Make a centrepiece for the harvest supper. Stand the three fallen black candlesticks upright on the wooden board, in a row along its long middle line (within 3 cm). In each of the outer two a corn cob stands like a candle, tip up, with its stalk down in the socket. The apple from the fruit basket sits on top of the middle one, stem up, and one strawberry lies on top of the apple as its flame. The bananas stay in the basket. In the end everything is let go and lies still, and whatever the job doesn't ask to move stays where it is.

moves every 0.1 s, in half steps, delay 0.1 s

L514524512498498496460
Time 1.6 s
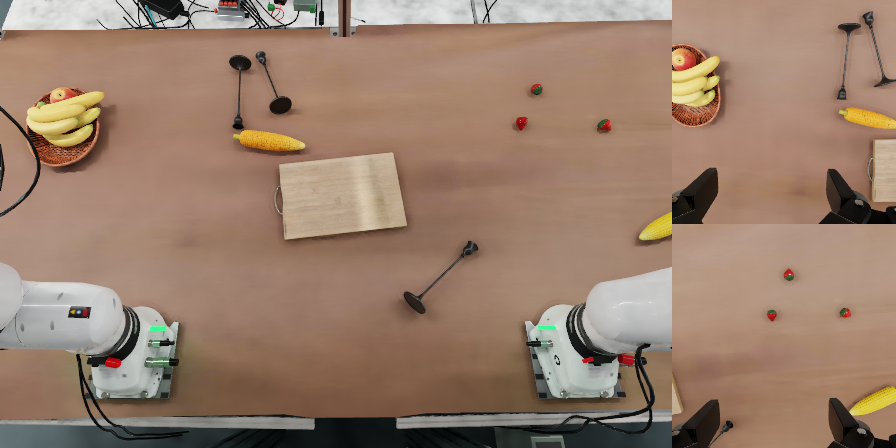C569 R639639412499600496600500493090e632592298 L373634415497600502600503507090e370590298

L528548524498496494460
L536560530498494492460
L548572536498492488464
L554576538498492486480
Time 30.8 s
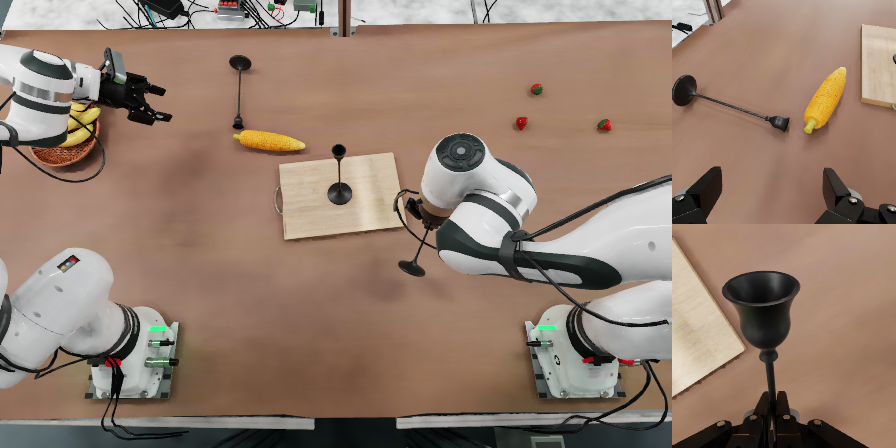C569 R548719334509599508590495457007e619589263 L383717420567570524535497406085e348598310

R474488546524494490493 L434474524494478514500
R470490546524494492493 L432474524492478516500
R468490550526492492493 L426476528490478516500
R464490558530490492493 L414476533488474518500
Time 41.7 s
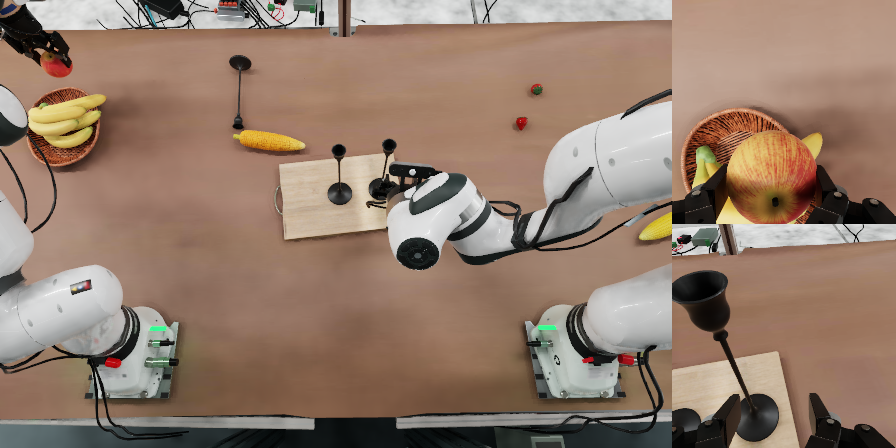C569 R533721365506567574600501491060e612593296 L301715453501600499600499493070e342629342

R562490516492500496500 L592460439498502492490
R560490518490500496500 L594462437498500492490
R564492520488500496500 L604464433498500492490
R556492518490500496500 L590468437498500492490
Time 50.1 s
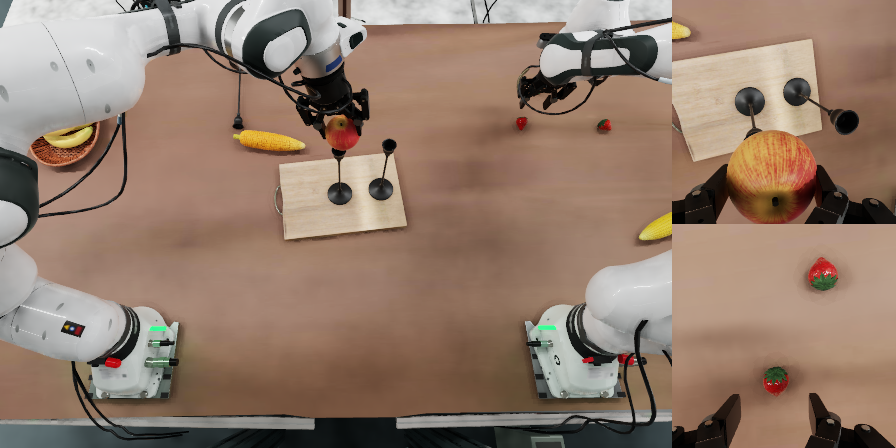C569 R632737427500600500600500492060e641608326 L497681370521597486597477494070e390596306

R496500500 L488500496
L488500496
L490498498
L492498500
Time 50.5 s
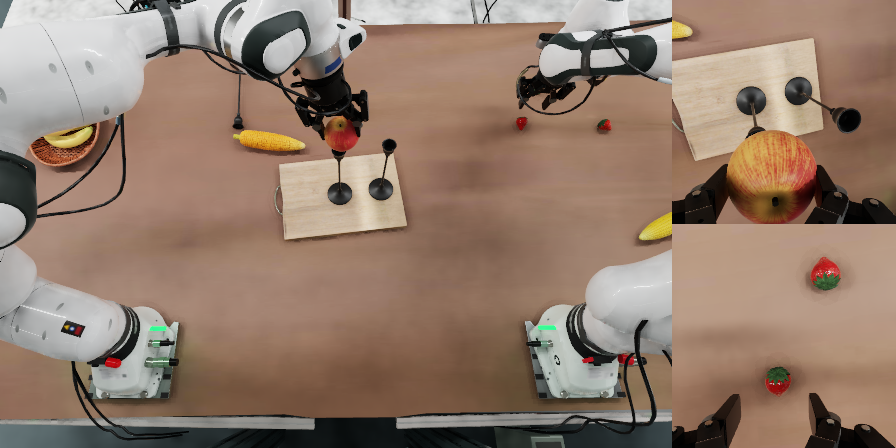C569 R631737427500600500600500492060e641608327 L496681369521597486597478494070e390596305

L494500502
L496500502
hold
hold
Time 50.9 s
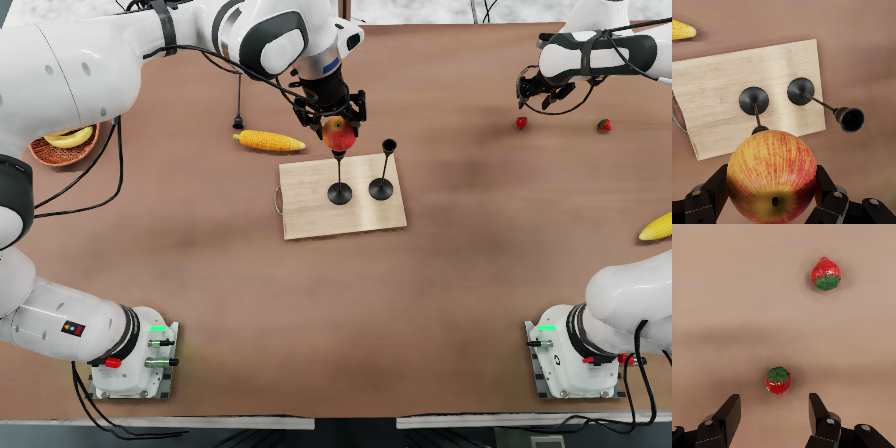C569 R631737427500600500600500492060e641608327 L495681369520597487597479494070e389595304

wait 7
R500526498 L502516498500502504490
R502552496 L502534496500502508490
R502570496 L504544496502502510490
R502580500 L508550498502500510490
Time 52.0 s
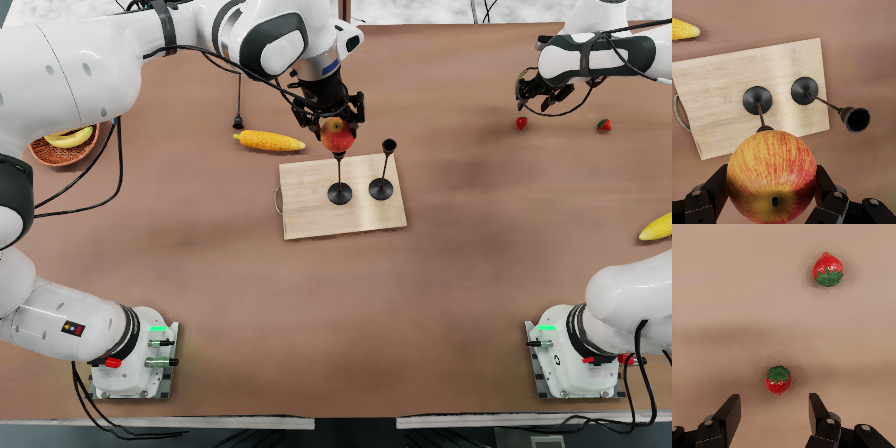C569 R631740426499600499600501492060e642609328 L494682369518597487598481493070e389595304

R506576504 L512546500502500508490
R506566504504500494500 L512540504502500506490
R508552506504500492500 L512530506
R506540508504500492500 L514520508
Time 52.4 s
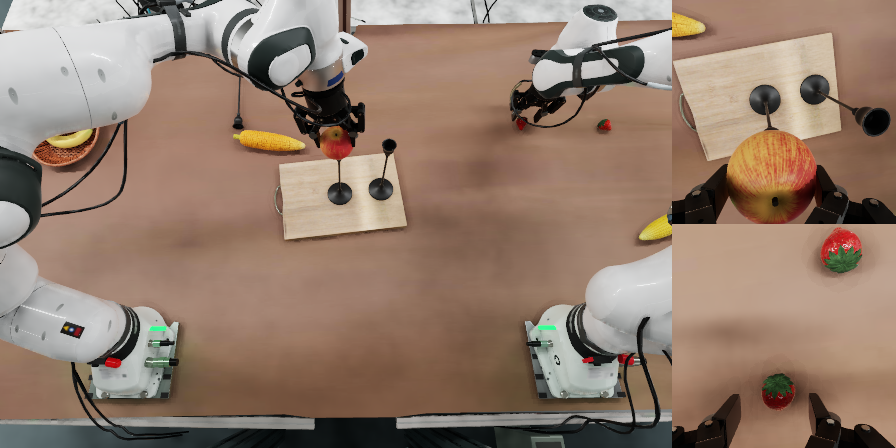C569 R630751425497600498600503491060e643613332 L494687368514598487599485492070e390596306

R506524510506500492500 L514514508
R506514512506500492500 L514510508
R508508512506500492500 L514510508
R508504512506500492500 L514510508
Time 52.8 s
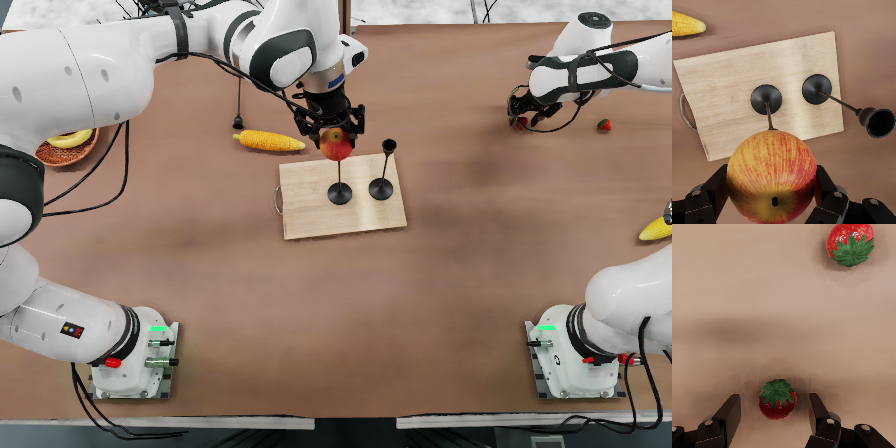C569 R630754425497600497600503492060e643615334 L493688368513598487599486492070e391597307

R508504510506500492500 L516508508
R508504510506500492500 L514506506
R506504506504502494460 L508504506500498498520
R502504502502502496460 L504502504500500500520
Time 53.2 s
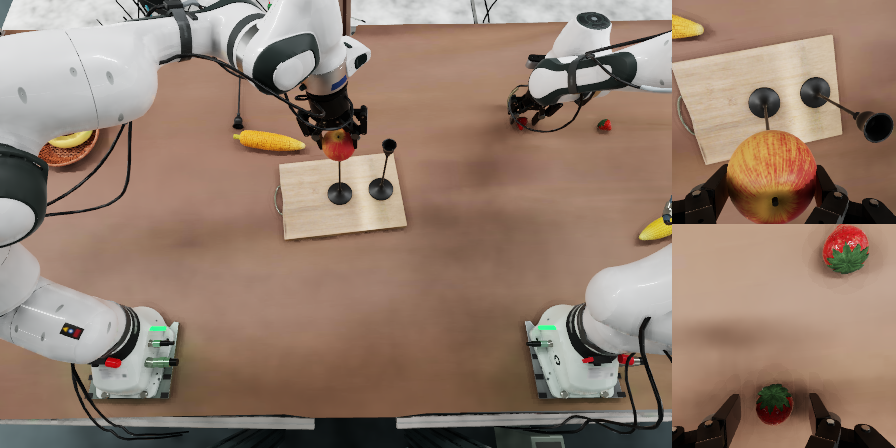C569 R631754426499600499600501492060e643615334 L495689368513598488599486493070e391597307

R500504500500502498460 L502502504500500500520
R502502498500500500460 L502502502500500500512
R502500498500500500470
R502500498500500500472
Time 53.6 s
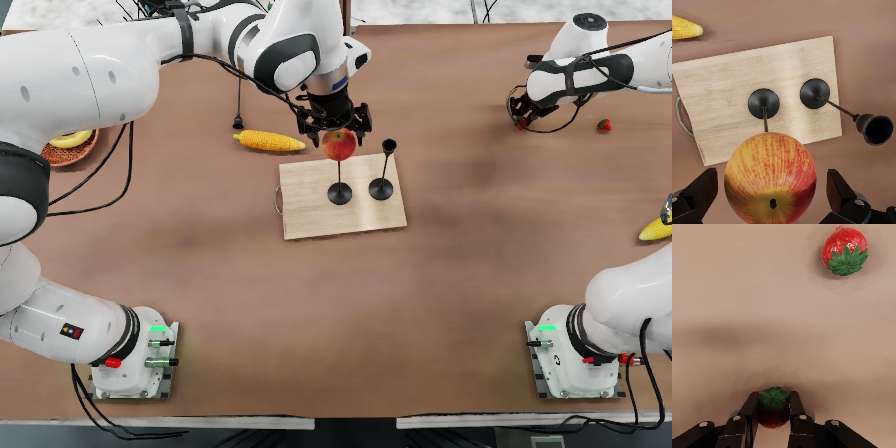C569 R631755426500600500600500491028e642615334 L495690369513598488599486493090e392597308

R502500498500500500472 L500496500
R502500498500500500472
hold
hold
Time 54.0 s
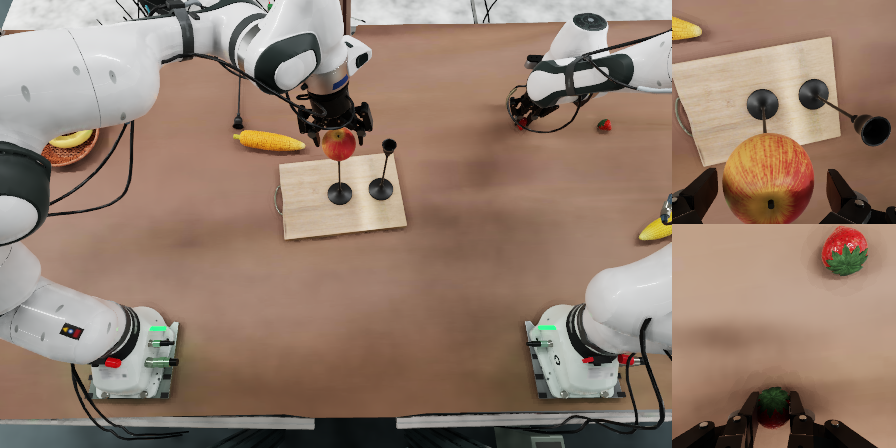C569 R631755426500600500600500491028e642615334 L495689369514598488599485493090e392597308

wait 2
R498470498 L498470498
R496442496 L496442500
R486396492 L480418514502500502461
R476356486 L462402526504498502461
R460350472 L446418536506498502462
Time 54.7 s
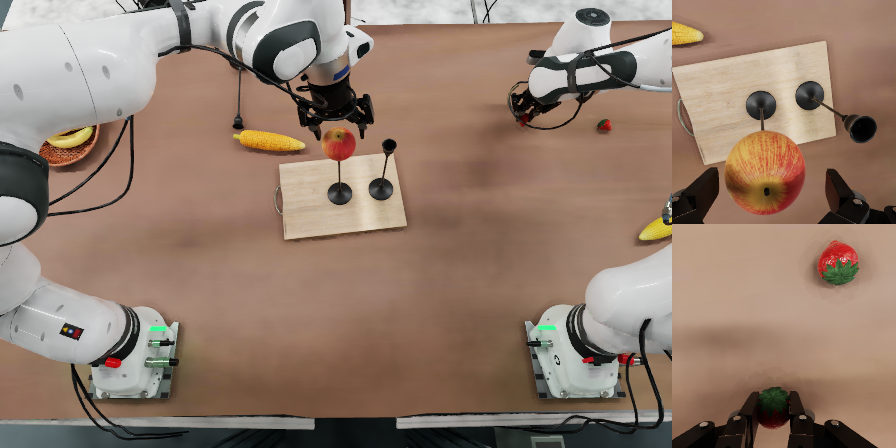C569 R631749428501600501600499492028e641613332 L496683371514598489599485493079e391597307

R448360462 L436438542506498504480
R442380454496500504490 L432460544506500504500
R452420454494500504490 L446478530
R446434452494502504490 L446486530504504502500
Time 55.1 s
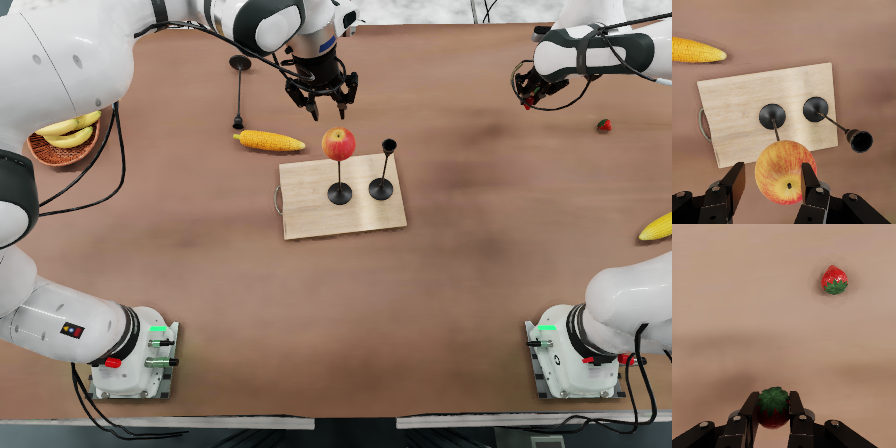C569 R626730427502600502600498492028e638605323 L489674378514599493599486496050e389596305

R436438450494502506490 L442490532504504504500
R424432448494502506490 L436490540506504504500
R434440454496502504490 L444490530504504502500
R430438450 L442492532504504502500
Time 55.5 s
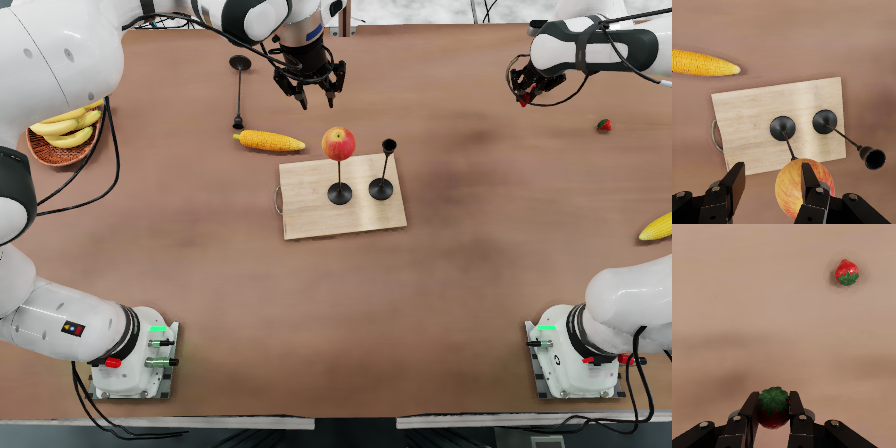C569 R618723424502600502600498492028e635601318 L483673385513599496599487497050e388595305

R426438446496502504490 L440494532506506502500
R416438443494502504490 L436498538508506504500
R430446448494502504490 L444498528506506502500
R426448448494502504490 L444504530506504502500
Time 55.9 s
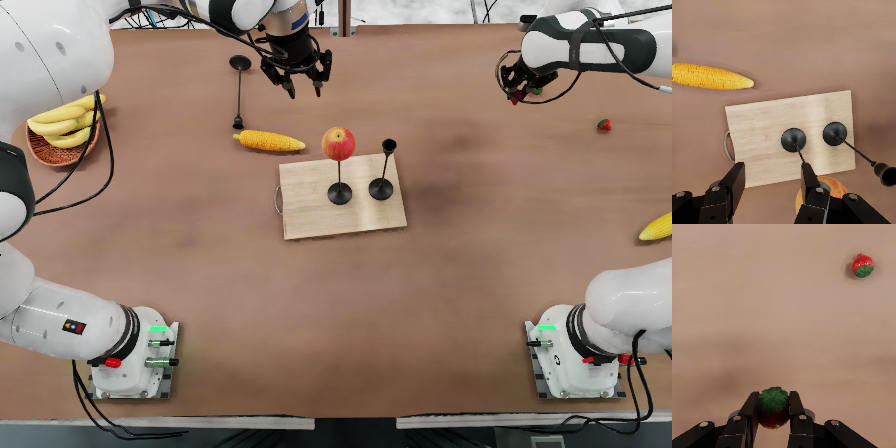C569 R609716420502600502600498492028e632598313 L477672391512599498599488498050e387595306

R424448446496502504490 L442508534508504502500
R416446443496500504490 L438514540510504502500
R428454448496500504490 L448512530508504502500
R426450444494500504490 L446518528508504502500
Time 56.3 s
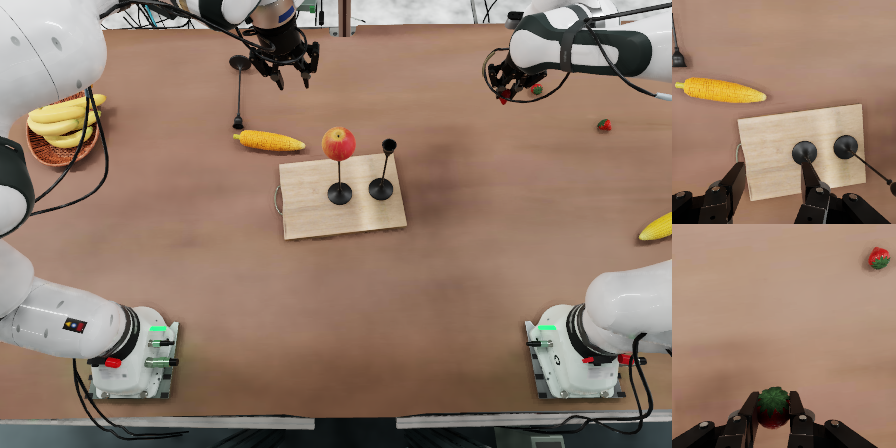C569 R599710416502600502600498492028e629596309 L470674398510599501599490499050e386595306

R424448444494502504490 L446520530508504502500
R416446443494502504490 L442526536510504502500
R430452448496502504490 L450522526508504502500
R426450448496500504490 L448526526508504502500
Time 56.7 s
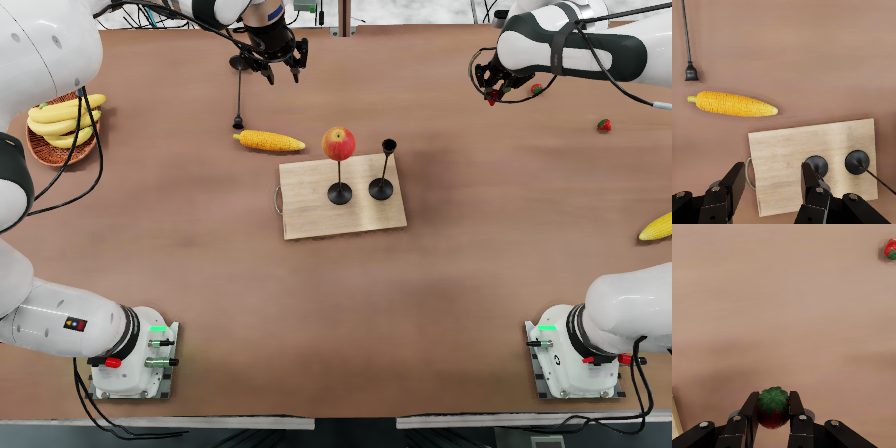C569 R589705412502600502600498492028e626594305 L465677404509599505600491500050e385595307

R424448448494500504490 L448530528508506502500
R416444445494500504490 L446534534508506502500
R428450450494502504490 L454530526506504500500
R424446452494502506490 L454536526506504500500
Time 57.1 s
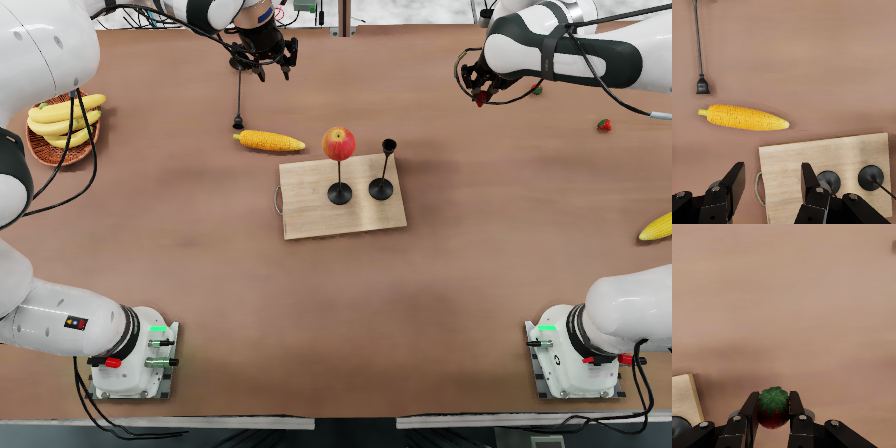C569 R580700407503600502600498492028e624593302 L459680409508599508600492500050e384595308

R420444453494500506490 L456542528508504502500
R412440451494500506490 L454548532508504502500
R426448456494500504490 L462542526506506502500
R422446453494500504490 L462546526506504500500
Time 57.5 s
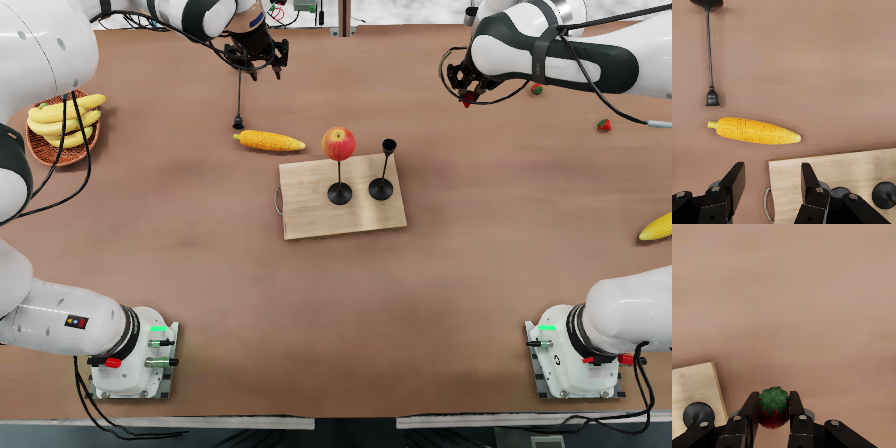C569 R570695403502600503600498492028e622592299 L453685414507599512600493501050e383595309

R422446453492500504490 L462548530506504500500
R414442449492500504490 L458554532506504502500
R426448454492500504490 L464546524506504502500
R424446454494500504490 L464548526506504502500
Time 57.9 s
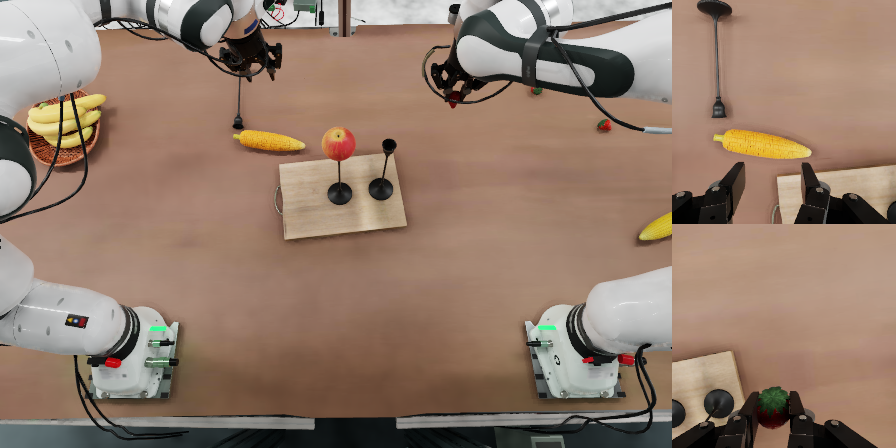C569 R560689399502600503600498492028e620592298 L448692419506599515600494501050e382596311

R420446453494500504490 L464550528506504500500
R414442449494500504490 L458556530506504502500
R428450454492498504490 L464548524506504500500
R426450454492498504490 L464550524506504500500
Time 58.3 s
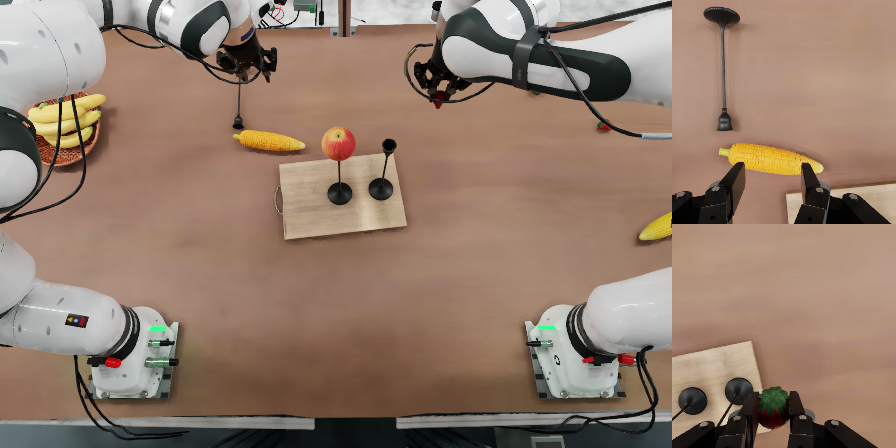C569 R550684394502600503600499492028e619592297 L444698423505598518600495502050e382598314

R422450457492498502490 L462550526506504502500
R412446455492498502490 L458554530506502502500
R424456460492498502490 L464544524
R422458463492498502490 L464546526506502500500
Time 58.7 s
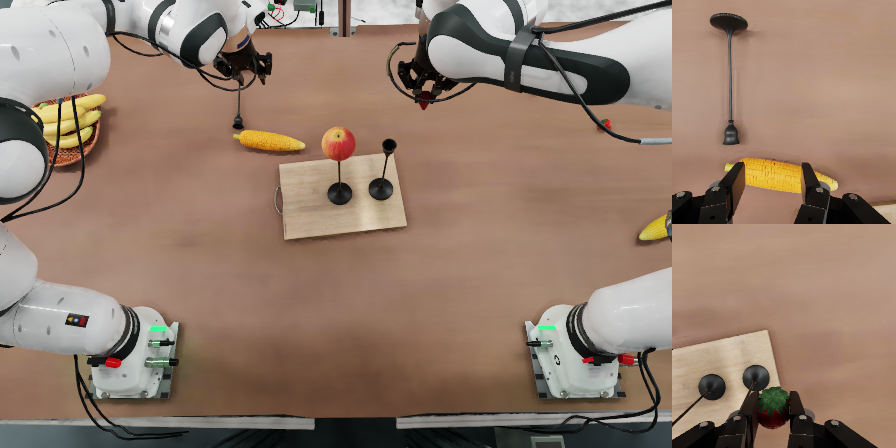C569 R540677389501600503600499491028e617592297 L440705428503598521600496501050e382599317

R422460465492498502490 L462548528506502500500
R412456463492498500490 L458552532508500502500
R426464468494498500490 L464544524506500502500
R420464467494496500490 L462546526506500500500
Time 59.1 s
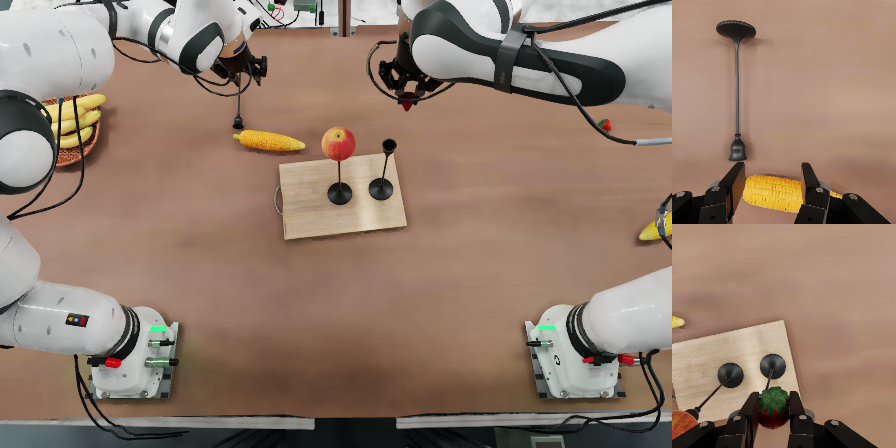C569 R530672385500600503600500491028e615593299 L435712432502597524600497501050e381602320

R418466465494496500490 L462546528506498500500
R410462459492496500490 L456550532508498500500
R424468464492498500490 L462540526506498500500
R420472463492498500490 L462542526506498500500
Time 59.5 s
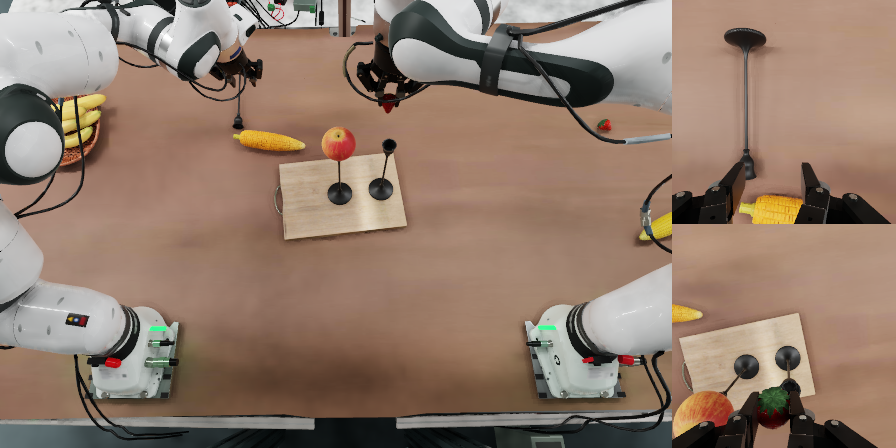C569 R520668381500600503600500491028e612595302 L431718437501596527600498501050e381604324

R418478463492498500490 L462542528506498500500
R414480461492496500490 L460542532506496500500
R422482463492496500490 L464538530506496500500
R430488466492496500490 L466534530506498500500
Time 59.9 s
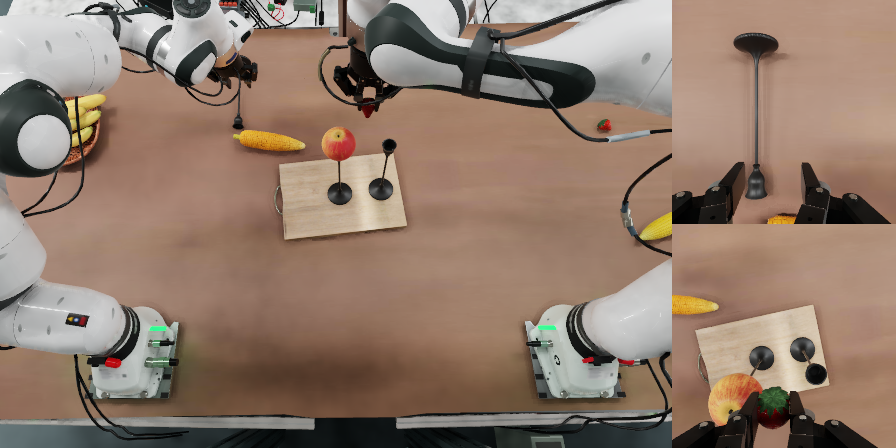C569 R509666376500600503600500491028e608598306 L426724441500596529600499502050e381607327

R442492472492498500490 L472528528
R452496474494498500490 L474522526504498500500
R460496476494498500490 L478518524
R466494476494496498490 L480516522
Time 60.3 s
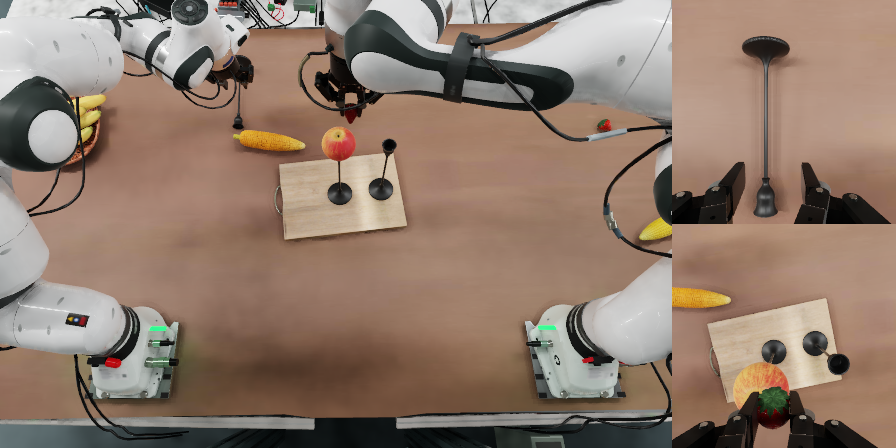C569 R501667374500600503600500491028e604601309 L422728444499595531600500502050e381609330

R472492478494496498490 L482514520504498498500
R472492478494496498490 L482514518
R474492478494498500490 L482514516
R474492478494498500490 L482514516504498500500
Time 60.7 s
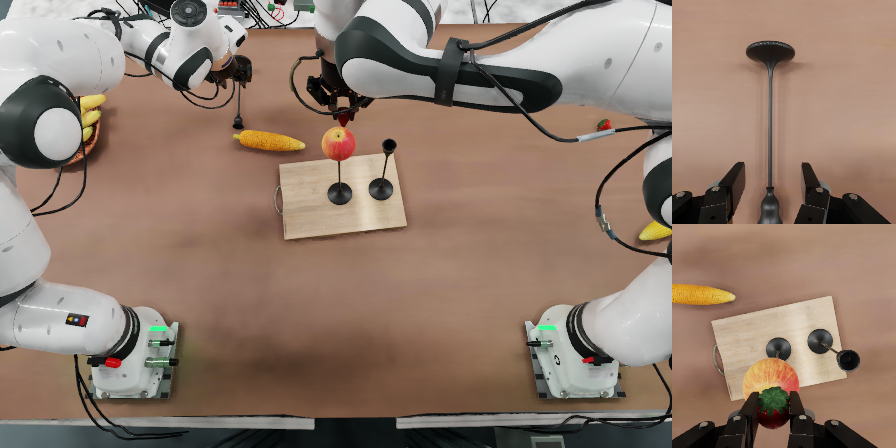C569 R498668373500600503600500491028e602603310 L420730447499595532600500502050e381610332

R480492480494498500490 L484510514
R484490482494498498490 L488506512
R488490484494496498490 L492504508
R490488486494496498490 L492502506
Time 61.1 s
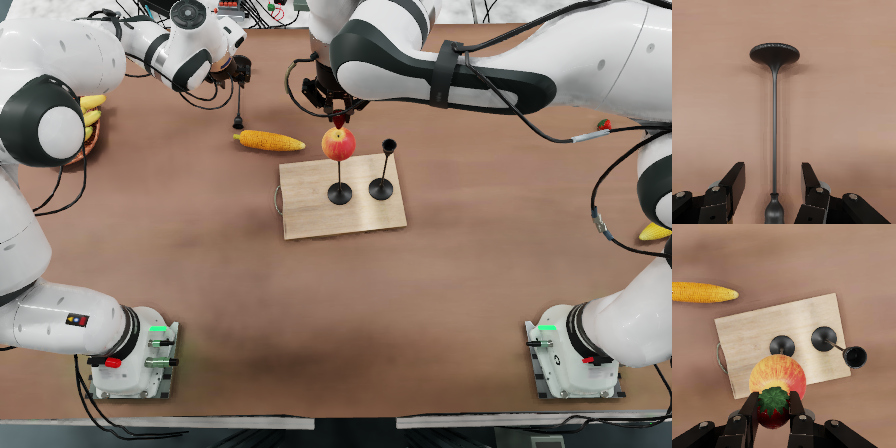C569 R496668372500600502600500491028e601604311 L419731448498594533600501502050e380611332

R492488486494496500490 L492502506
R494488486494498500490 L492502506
R494490486 L494502504
R494492488 L496502502
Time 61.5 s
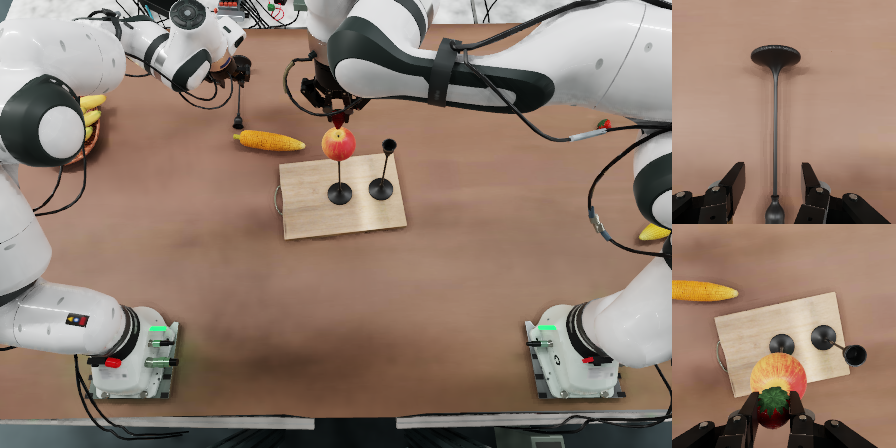C569 R496668371500600501600500491028e600604312 L419731448498594534600501503050e380611333

R494496490
R496500494
R498502496
hold
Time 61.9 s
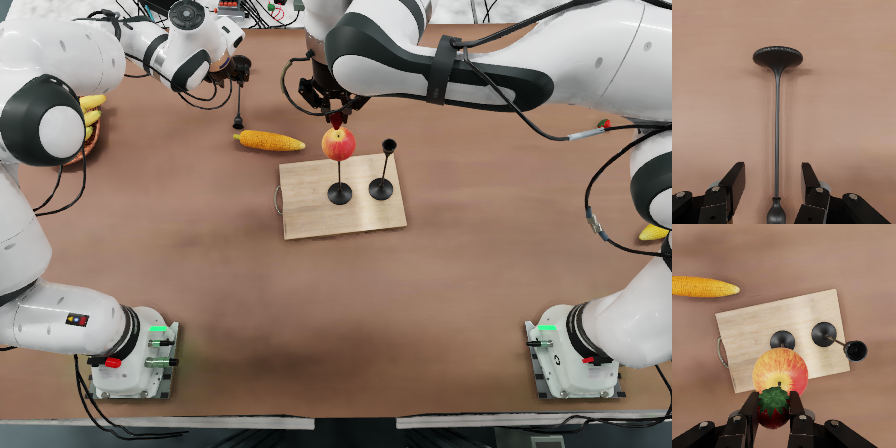C569 R495667370500600500600500492028e599605312 L418732449499594534600500503050e380612333

hold
hold
hold
hold
hold
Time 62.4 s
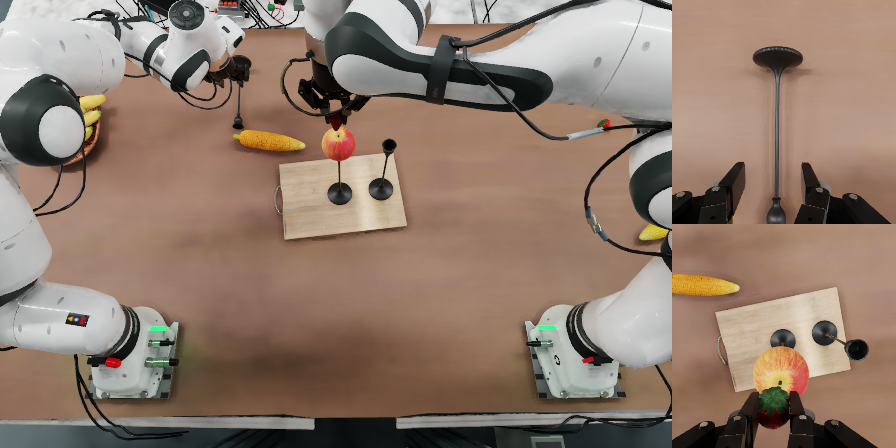C569 R495667370500600499600500492028e599605312 L418732449499594534600500503050e380612333

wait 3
R506514502 L498526508
R508530500 L498554516
R510544500 L498576526
R510554500 L500588536
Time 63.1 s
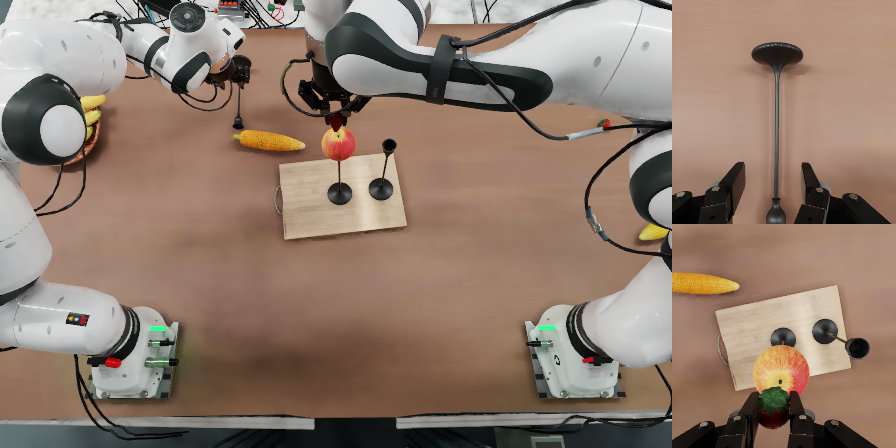C569 R495668370500600499600500492028e599605312 L418735449499594533600500503050e380613334

R510552500 L500584540
R510546500 L500574540
R508536500 L502558536
R508528500 L502546534
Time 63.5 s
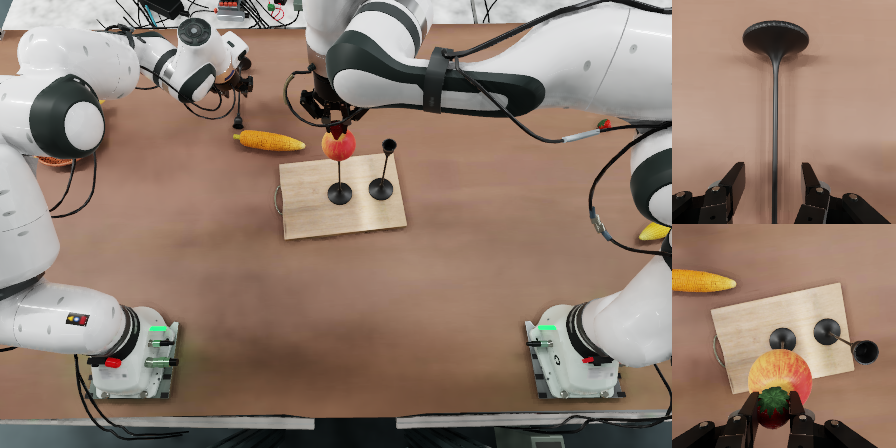C569 R495675369500600498600500492028e600605313 L418747452500595532600499503050e381621341

R508518502 L502534530
R508512502 L502528526
R508508502 L502518520
R508506502 L502508516
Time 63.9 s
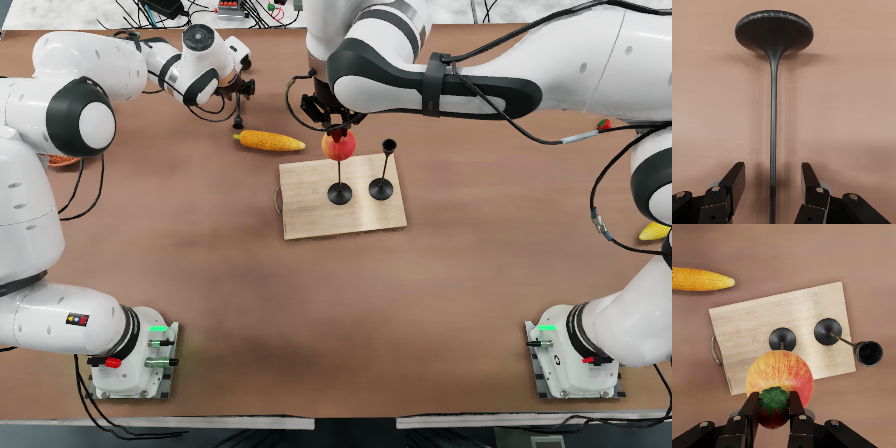C569 R495677369500600498600500492028e600605313 L418753454500595532600499503050e381626344

R508506502 L502502512
R508506502 L502498510
R510506502 L500498510
R510506500 L500500508
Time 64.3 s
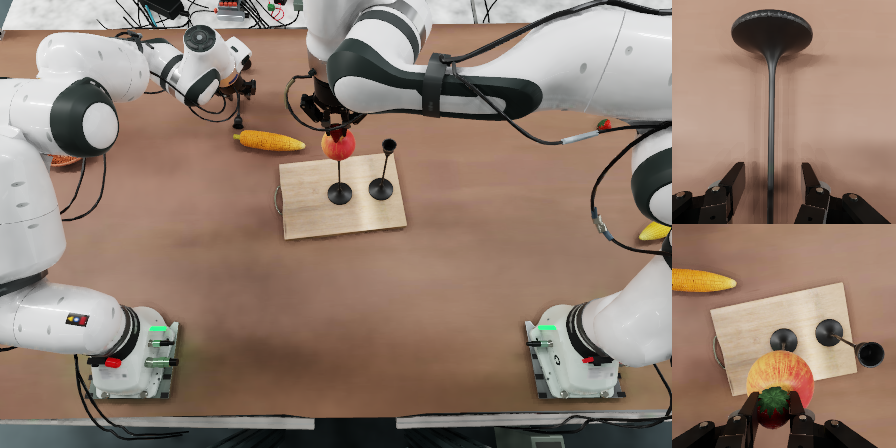C569 R495677370499600499600500492028e600605313 L418754455500594533600499503050e382627345

R510506500502498498532 L500500506502500502460
R508506500502498498532 L502502504500500500460
R504506500500498498532 L502502502500500500460
R500504502500498500525 L500502502500498500469
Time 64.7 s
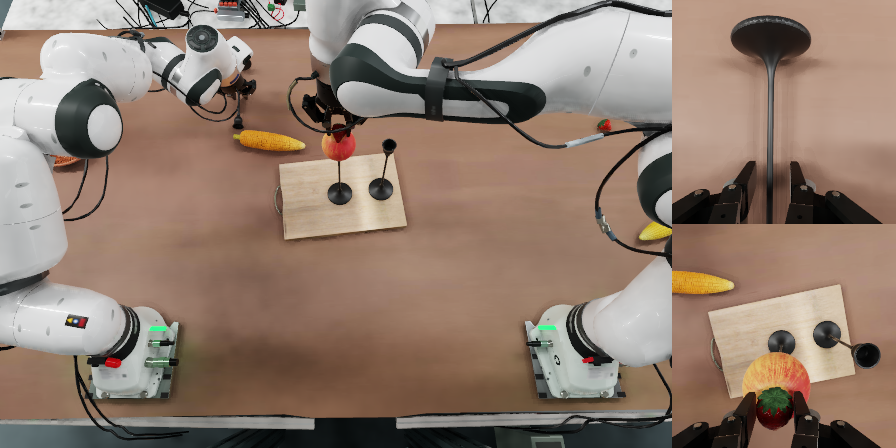C569 R496678369500600500600500492041e601604312 L418754456499594534600500503023e383627344

R496496502500498500513 L498502500500498500486
R494490502 L500500500500500500493
R494490502 L500500498498500500493
R494490502 L500500498498500498493
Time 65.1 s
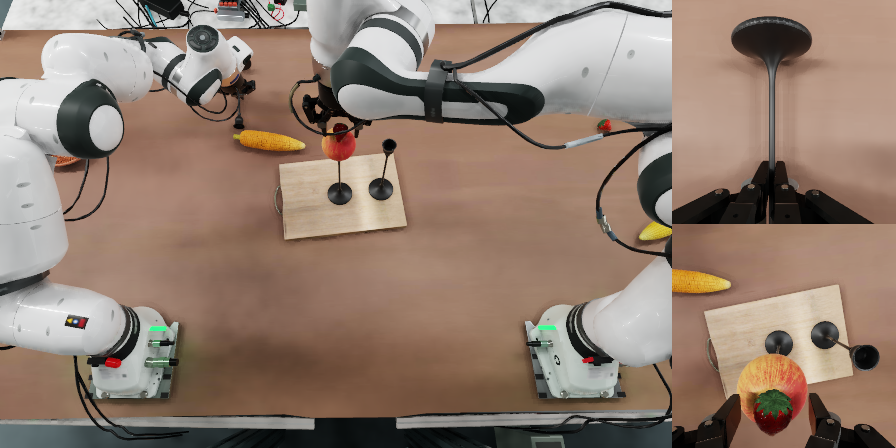C569 R497679369501600500600499493060e601604312 L418754456499594534600500503008e383627345

R494492500
R494494500
R496496498
hold
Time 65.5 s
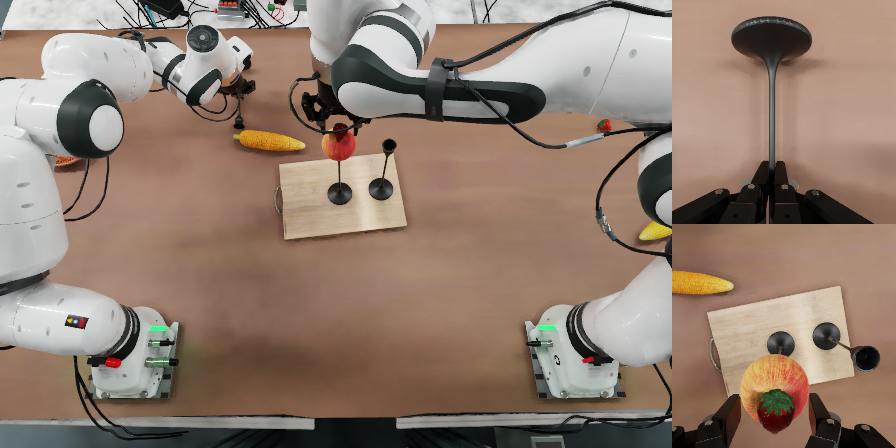C569 R496678370500600500600500493060e601604311 L418754456499594534600500503008e383627345

R502472498 L500486498
R506444498 L502472496
R506430500 L502464496
R542418496500506500529 L504438492492496500493
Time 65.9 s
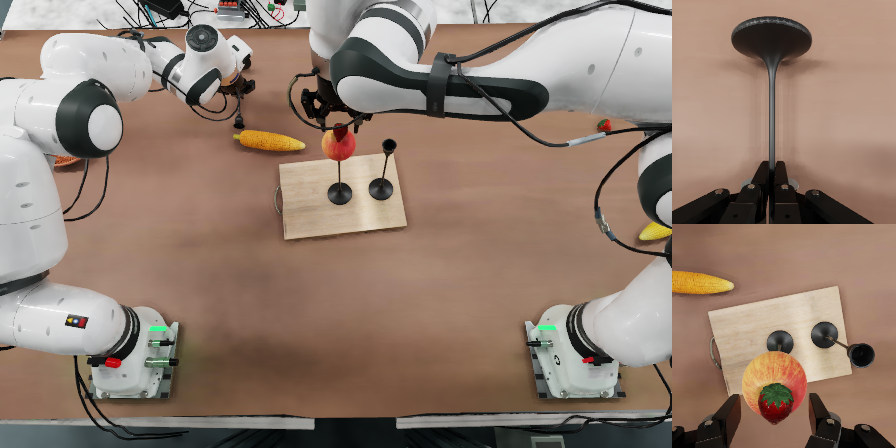C569 R496674370501600500600499493060e601603311 L418753457499594534600500503008e383627344

R580418489500514500529 L502416486484492500493
R604438485500516500529 L502404482478490500493
R622460485502516500517 L504404480478490500493
R626484481502516498505 L502412480478490498493
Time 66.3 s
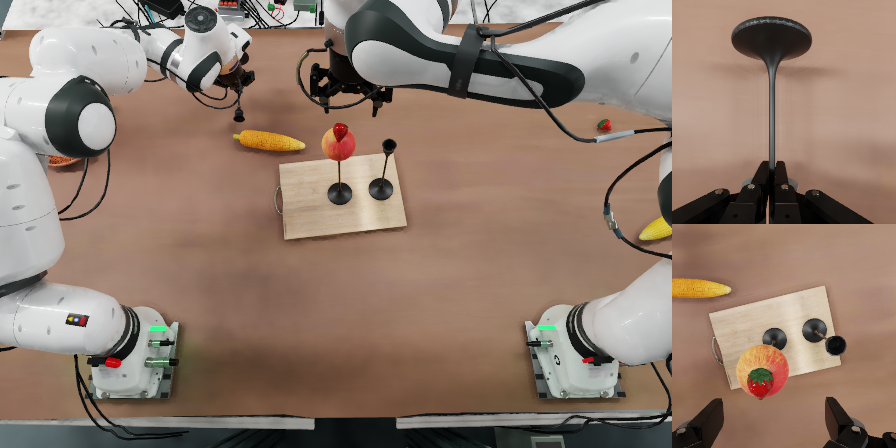C569 R502662369499600499599501489085e604600308 L419747457498596529600500508008e382625343

R602504483502512496500 L502438480484494498493
R598514487504514498500 L506446478482494496493
R596518489504514500500 L508446476480494496493
R604518489504516500500 L510440472478492496493
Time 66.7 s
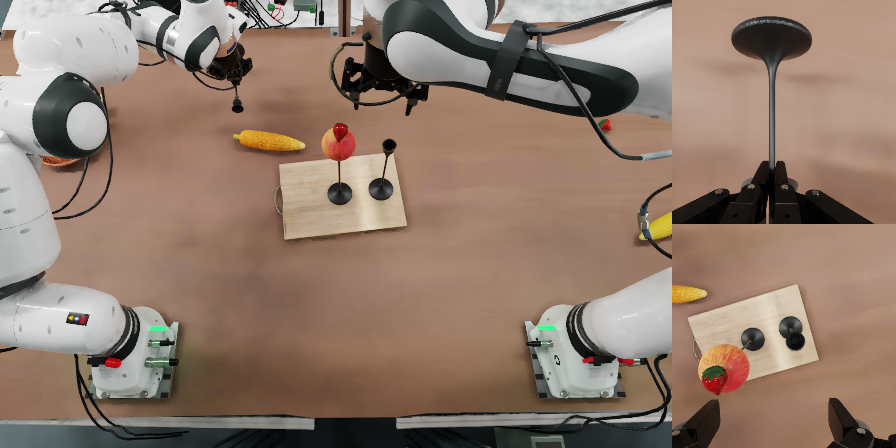C569 R517658367501600498598499483089e612593295 L419736455497598519599500515008e381622341

R590516493504512500500 L508444480484496496493
R592516491506514502500 L510442476484494496493
R594518489506514502500 L512442470482494494493
R606520489506516502500 L514438464478492494493
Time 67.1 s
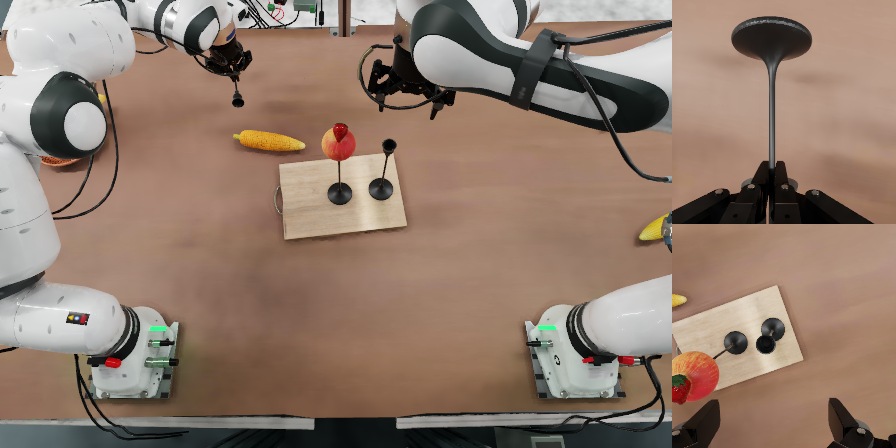C569 R529659365501600498597498477089e616590286 L420730453497599511598500520008e381622341

R590518491506514502500 L512446470482494496493
R592520491506514502500 L514444468484494496493
R594524489506514502500 L516446464482492494493
R602528489504514504500 L520444458480488492493
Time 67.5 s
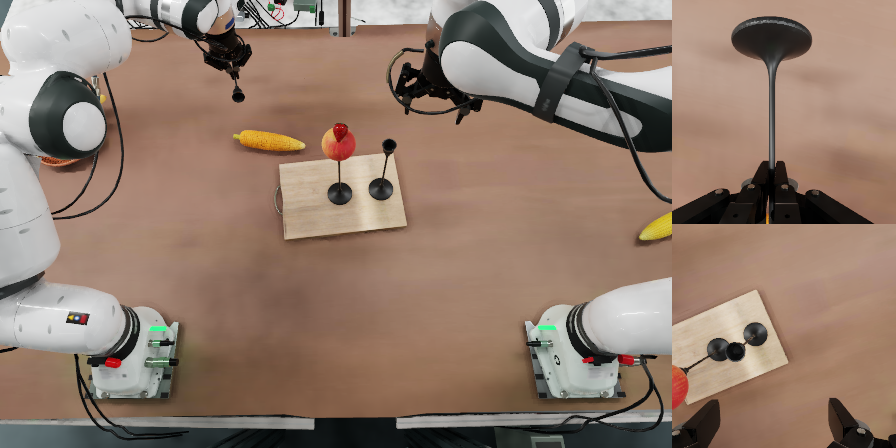C569 R541661364502600498596498472089e619589276 L422724449499600502597501524008e382621341

R584524491504512504500 L516450464484490494493
R588526491504514504500 L518450462484488494493
R590528489506514504500 L520452456482488494493
R598532489506516504500 L524450450480486492493
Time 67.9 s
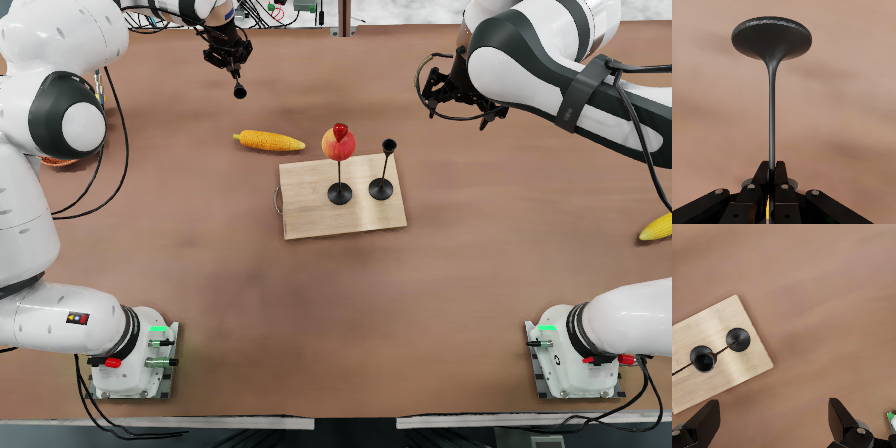C569 R553664363502600498594498467089e622589267 L425719445501600494596500528008e382621341

R582528489506514504500 L520456458484488494493
R584530489506514504500 L520456456484488494493
R586532487506514504500 L522458450482486494493
R596538487504516504500 L526456444480486492493
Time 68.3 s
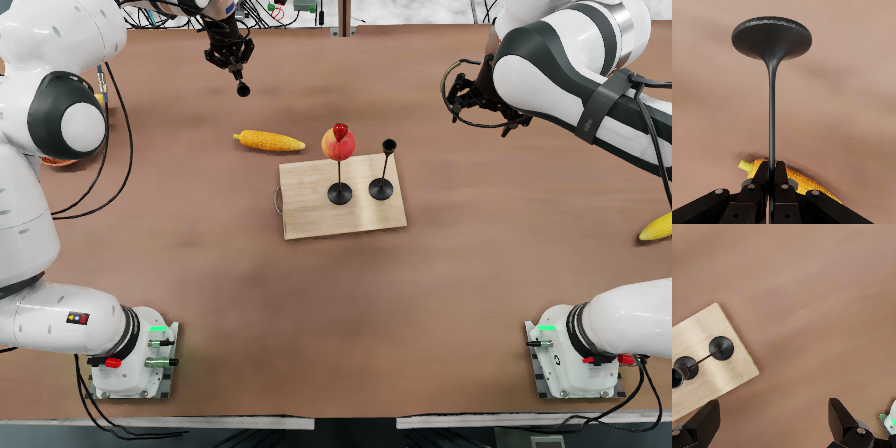C569 R564667362502600498592498462089e624589260 L428715440505599486594500533008e382621341

R580532489504514504500 L520460454484488494493
R582534489504514504500 L520460452484488492493
R584534489506514504500 L522460448482486492493
R594538489506514504500 L526460440480484492493
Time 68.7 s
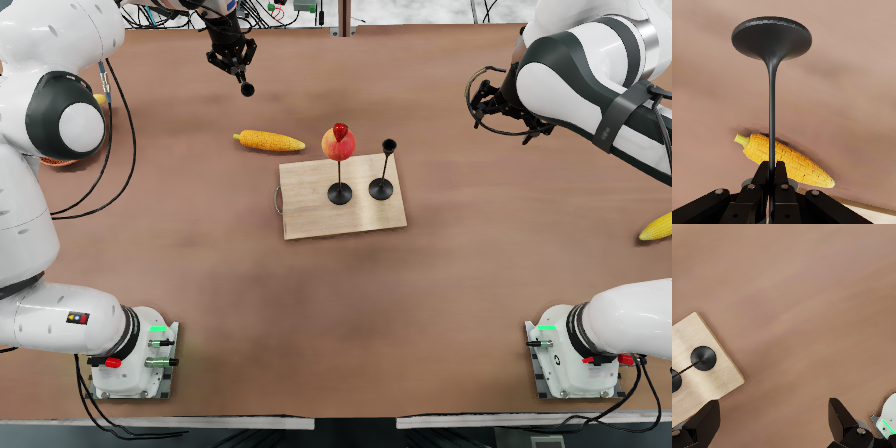C569 R576671360502600497590497457089e626590254 L431712435509597479593500538008e382621340

R578532489506512504500 L520464450484488494493
R582532489506512504500 L522466448484488492493
R584534487506514504500 L524466444482488492493
R594538487506516502500 L526464436480486490493
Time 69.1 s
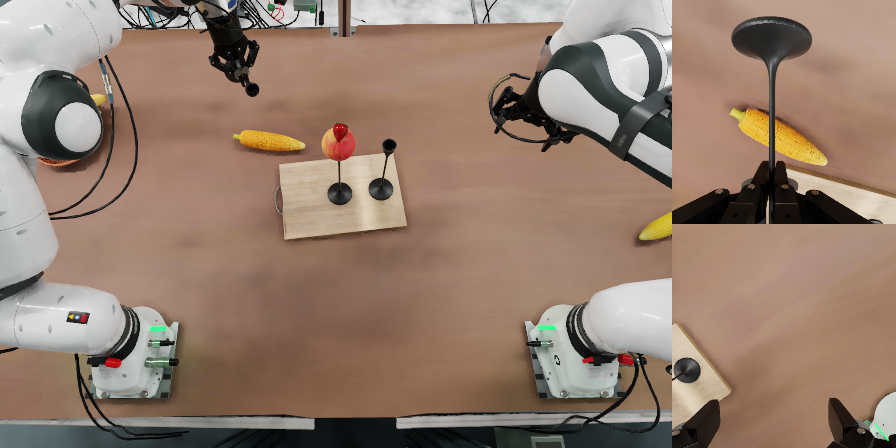C569 R586675359501600497588497452089e627592249 L435709429514595472590500543008e382620340

R578532489506512502500 L518468446484488494493
R582534489506512502500 L518470442484488494493
R588534489508514500500 L520470436482486492493
R600538489508514500500 L524468428480484490493
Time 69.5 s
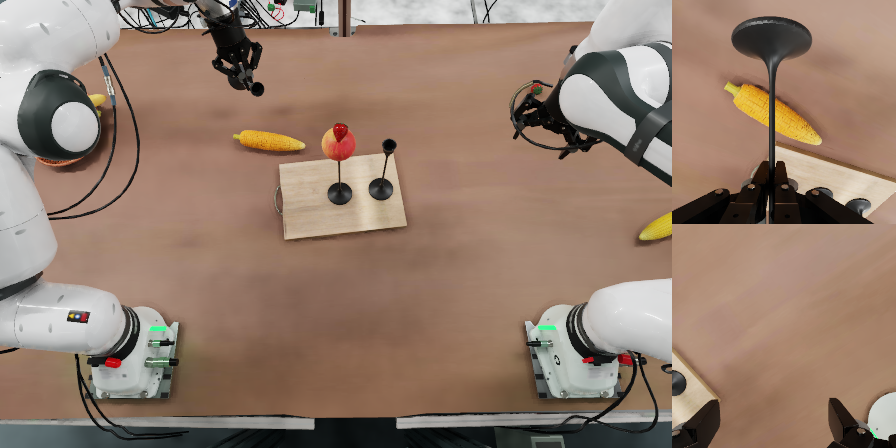C569 R596679358500600497585498448089e627593245 L438707425518593467588499547008e381619340

R586532491508512500500 L516472438484488492493
R590532489508512498500 L514472436484488494493
R594532489508512496500 L518472432482488492493
R604536487506514496500 L522470426480486492493
